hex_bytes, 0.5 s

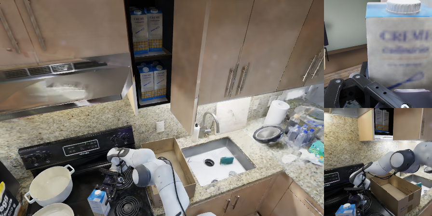R -386 1082 557, -21 -1 -98, -98 1 21, 85. Camera 1198, 0 57 82, 100 1 0

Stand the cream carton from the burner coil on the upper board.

7FD7FD7F9800800800014
